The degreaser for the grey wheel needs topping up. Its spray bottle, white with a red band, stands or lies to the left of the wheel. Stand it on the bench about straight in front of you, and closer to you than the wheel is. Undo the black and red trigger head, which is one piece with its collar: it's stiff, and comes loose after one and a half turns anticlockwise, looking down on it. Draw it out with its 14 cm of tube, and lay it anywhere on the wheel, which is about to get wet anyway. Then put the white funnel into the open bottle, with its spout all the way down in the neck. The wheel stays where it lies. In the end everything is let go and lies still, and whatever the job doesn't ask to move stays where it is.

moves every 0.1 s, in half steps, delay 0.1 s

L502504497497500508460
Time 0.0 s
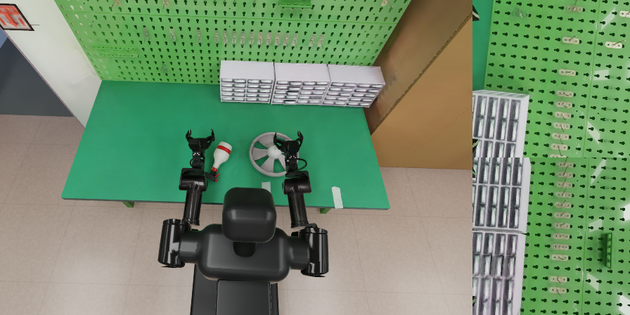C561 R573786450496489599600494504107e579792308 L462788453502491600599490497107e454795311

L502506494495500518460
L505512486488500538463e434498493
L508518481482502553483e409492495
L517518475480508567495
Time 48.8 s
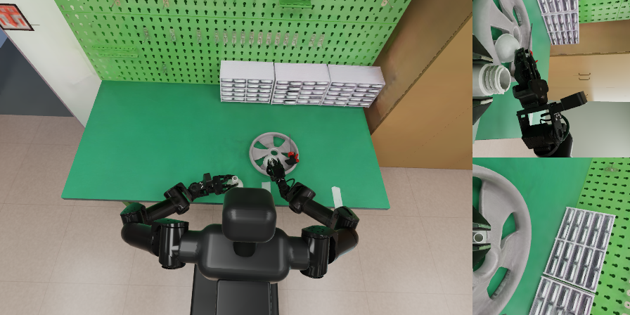C561 R556828425476526593592477530013e616771314 L509816388594510531531501405035e405772317

R499498502500500500487 L497504500
R499498502502500501487 L496504502
L496504502
L497504500
L497504500
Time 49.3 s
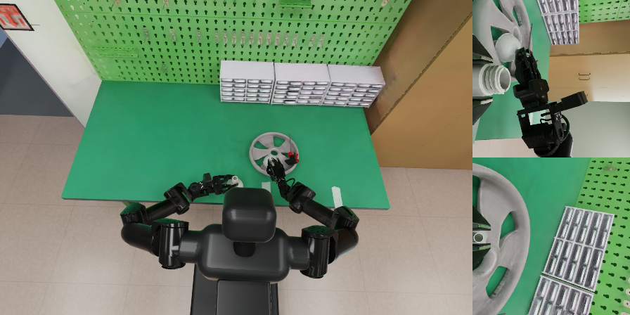C561 R556827425476526594592477530013e617771314 L509816388594510531531501405035e405772317

L497504500
L497504500
L497504500
L497504500
L497504500
R500490500496498499490 L497504500
R500480500492498501490 L497504500
R502450494485498504490 L497504500
R501432484478496507490 L497504500
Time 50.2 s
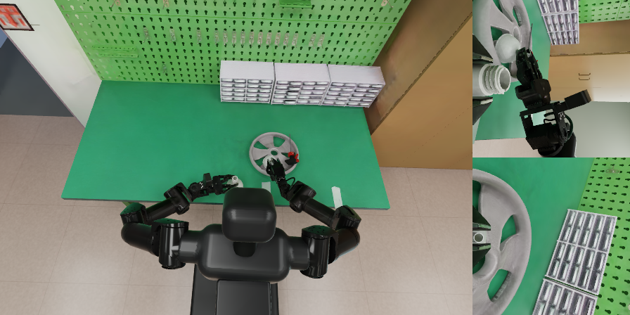C561 R555825424475533591593481533013e620767313 L509816388594510531531501405035e405772317

R497424469475494507490 L497504500
R496430453471494507490 L497504500
R490450434471496507490 L497504500
R488466426474498506490 L497504500
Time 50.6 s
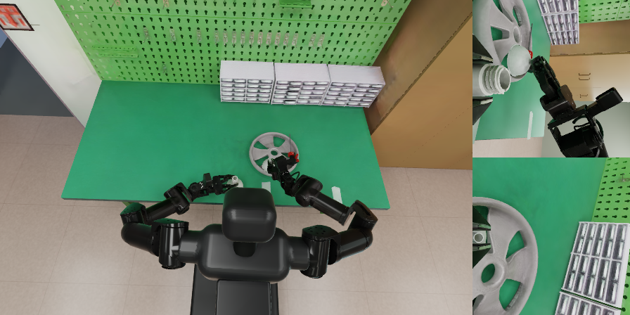C561 R553813414469550581592495539013e628758311 L509816388594510531531501405035e405772317

R484502418481498503490 L497504500
R486522422490498500490 L497504500
R487556428493498500490 L497504500
R489572439 L497504500
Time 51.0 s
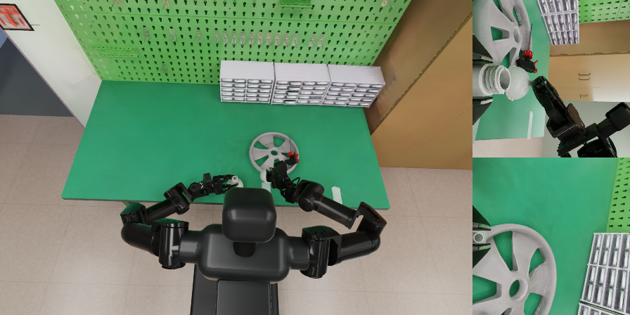C561 R549816399467556576592500540013e631755307 L509816388594510531531501405035e405772317

R494580457 L497504500
R493582468 L497504500
R494562484e483534486 L497504500
R495544489e486528488 L497504500
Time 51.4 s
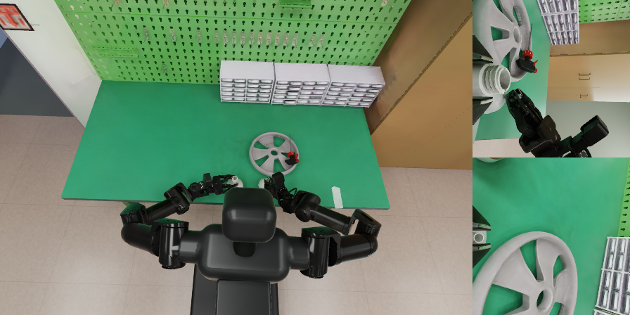C561 R548830393467557575591500540013e630760304 L509816388594510531531501405035e405772317

R498520496 L497504500
R499508494 L497504500
L497504500
L497504500
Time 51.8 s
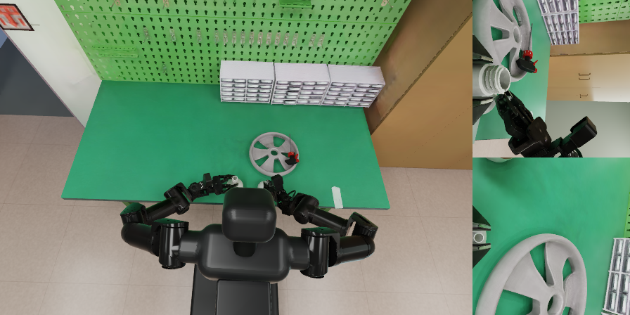C561 R548833393467557575592500540013e628763303 L509816388594510531531501405035e405772317

L497504500
L497504500
L497504500
L497504500
L497504500
R502506501 L497504500
R502510501 L497504500
R500514500 L497504500
R497514498 L497504500
R497512498 L497504500
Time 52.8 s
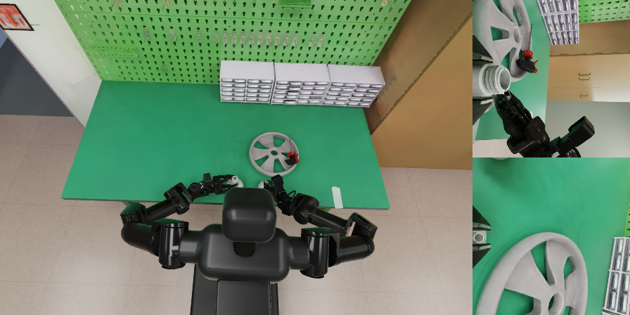C561 R549834393467557575592500540013e628763303 L509816388594510531531501405035e405772317

R497510498 L497504500
R497510498 L497504500
R497510498 L497504500
R497512498 L497504500
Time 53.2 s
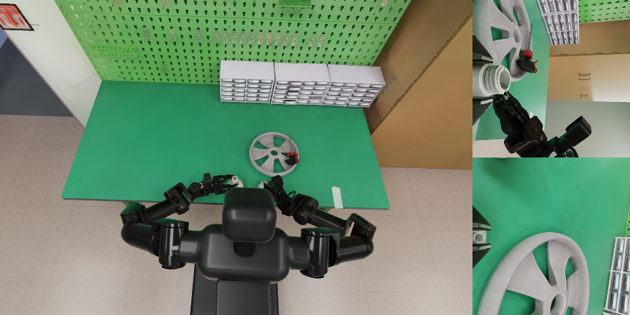C561 R549835394467557576592500540013e628764303 L509816388594510531531501405035e405772317

R500500500 L497504500
R500500500500500500490 L497504500
L497504500
L497504500
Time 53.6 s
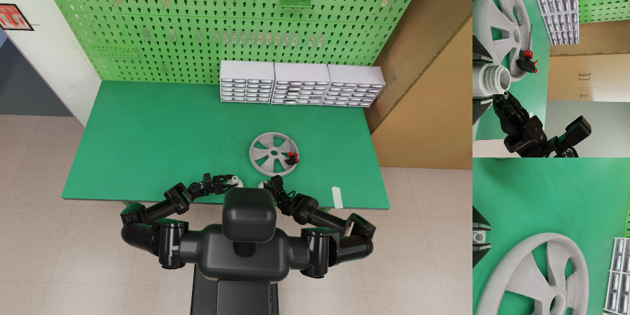C561 R549835394467556576592500540013e627764303 L509816388594510531531501405035e405772317

R498502499500500500540 L497504500
R498502499500500500540 L497504500
R498502499500500500540 L497504500
R500502500500500500540 L497504500
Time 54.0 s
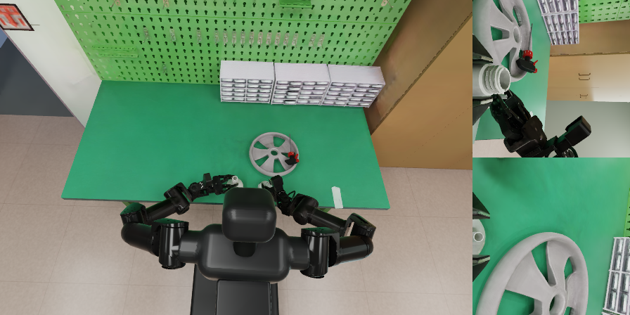C561 R549835394467556576592500540051e627764303 L509816388594510531531501405035e405772317

R500502500500500500540 L497504500
R500500500500500500540 L497504500
R498500499500500500528 L497504500
R498500499500500500515 L497504500
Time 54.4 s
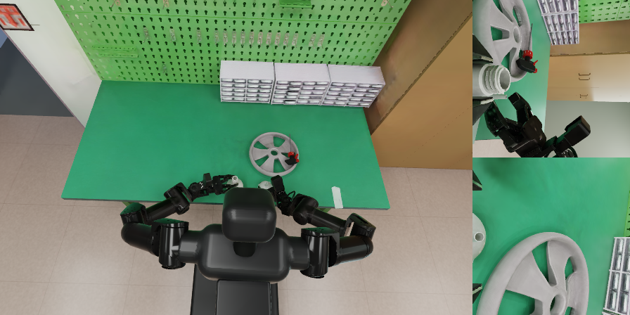C561 R549836394467556576592500540101e627764303 L509816388594510531531501405035e405772317

R498500499500500500505 L497504500
L497504500
L497504500
L497504500
L497504500
L497504500
L497504500
L497504500
L497504500
L497504500
L497504500
L497504500
R500504503503500502500 L497504500
R499510504507498505500 L497504500
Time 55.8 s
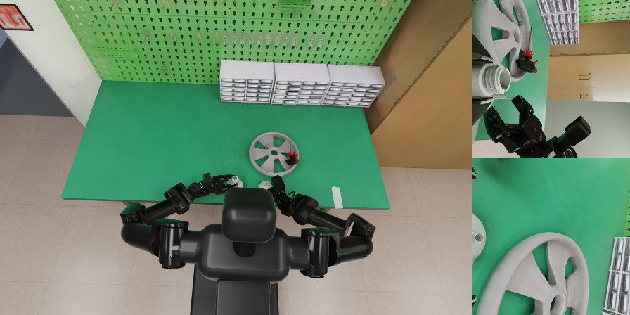C561 R548835394467555577592500540106e627765303 L509816388594510531531501405035e405772317

R499524504514498508500 L497504500
R498534506520498509500 L497504500
R496548502522496510500 L497504500
R497550505524496512500 L497504500
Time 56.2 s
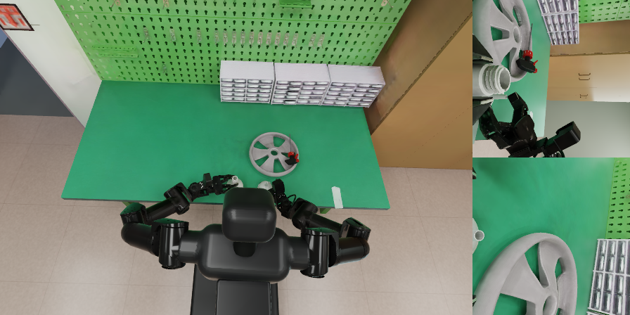C561 R548839396461540583591499542106e623771301 L509816388594510531531501405035e405772317

R499546502516498509500 L497504500
R498538499508500506500 L497504500
R497520500 L497504500
R499512502 L497504500
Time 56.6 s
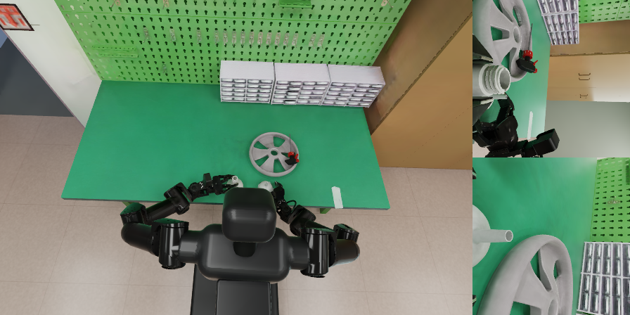C561 R547847396459532586590500543106e617777300 L509816388594510531531501405035e405772317

R500502503502500501460 L497504500
R502500501502500501460 L497504500
R502500501500500500460 L497504500
R502500501500500500460 L497504500
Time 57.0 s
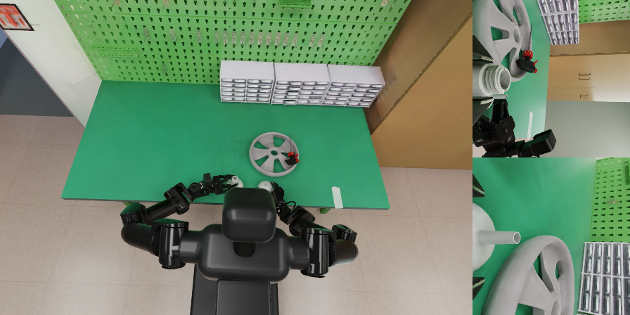C561 R547847396459531586590500543081e615778300 L509816388594510531531501405035e405772317

R503500502500500500460 L497504500
R503500502500500500460 L497504500
L497504500
L497504500
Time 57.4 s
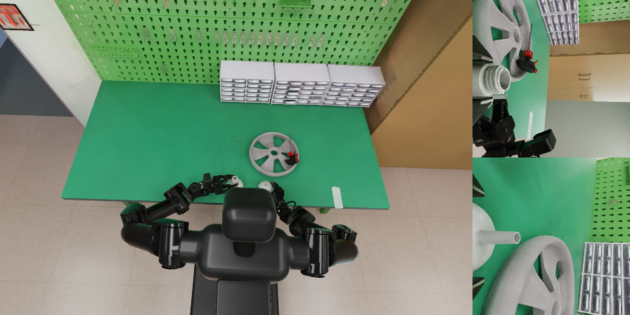C561 R547847397459531586590500543081e616778300 L509816388594510531531501405035e405772317

L497504500
L497504500
L497504500
L497504500
L497504500
L497504500
R497486500501498498490 L497504500
R496472499502498497490 L497504500
R488446499513492485490 L497504500
R481432496524486473490 L497504500
R475422497538478456490 L497504500
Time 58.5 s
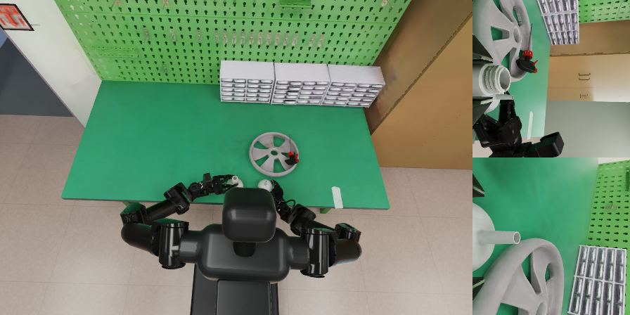C561 R545838396458528586587486547081e620774301 L509816388594510531531501405035e405772317

R469420495547472443490 L497504500
R462418495555472436490 L497504500
R455416495561474433490 L497504500
R449418493562476436490 L497504500
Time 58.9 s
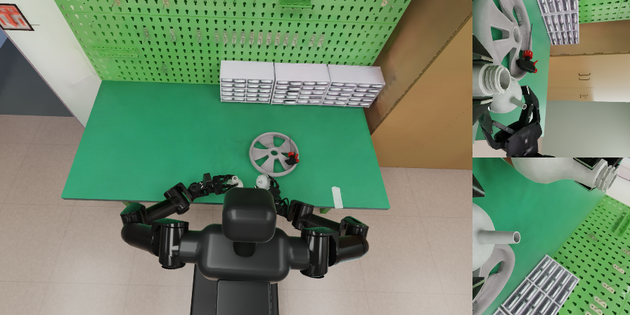C561 R538824395451517586557432546081e624768304 L509816388594510531531501405035e405772317

R449422493561480437490 L497504500
R445426491560484439490e492502514 L497504500
R439430489560484439490e486508517 L497504500
R436434487560488442490 L497504500
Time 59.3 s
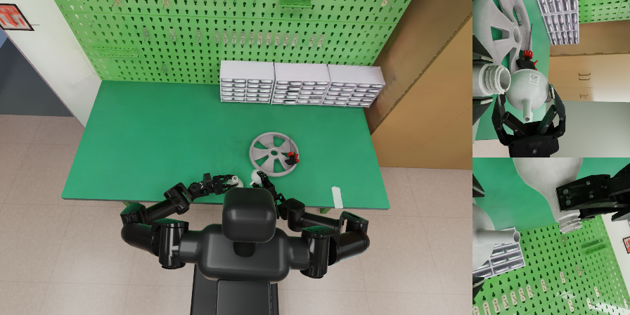C561 R529809394445503584511401511081e623766309 L509816388594510531531501405035e405772317

R436438487563492441490 L497504500
R436442487564494443490 L497504500
R438448488564494443490 L497504500
R441452490568498440490 L497504500
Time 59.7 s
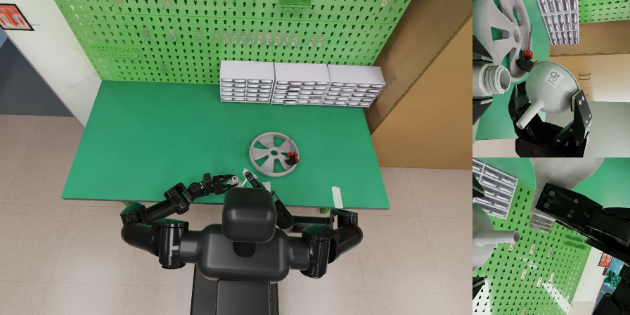C561 R518798392441491580467412465081e617768316 L509816388594510531531501405035e405772317

R443454494574502439490 L497504500
R447464495573506441490 L497504500
R452470498571508444490 L497504500
R460478501563508451490 L497504500
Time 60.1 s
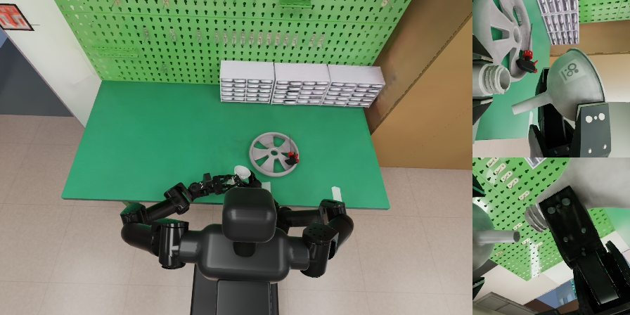C561 R509791390438478575438455436081e611769324 L509816388594510531531501405035e405772317

R468482504556510458490 L497504500
R478488504538508473490e488506506 L497504500
R483492503523504484490e491508499 L497504500
R491498499509502494490 L497504500
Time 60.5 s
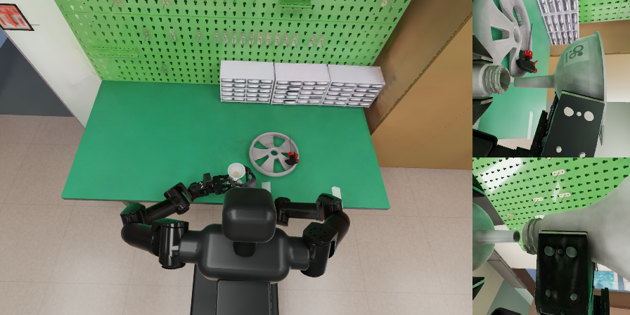C561 R504788391435470570427497431081e607769328 L509816388594510531531501405035e405772317

R495500497 L497504500
R495500497 L497504500
R495500497 L497504500
R495500497 L497504500
R497500498 L497504500
R497500498 L497504500
R498498499 L497504500
R498502496 L497504500
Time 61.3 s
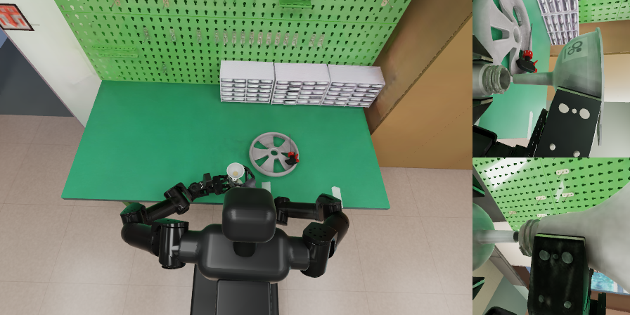C561 R503788391435469570427499432081e607769327 L509816388594510531531501405035e405772317

R499506494 L497504500
R498512496 L497504500
R498514499 L497504500
R500512500 L497504500
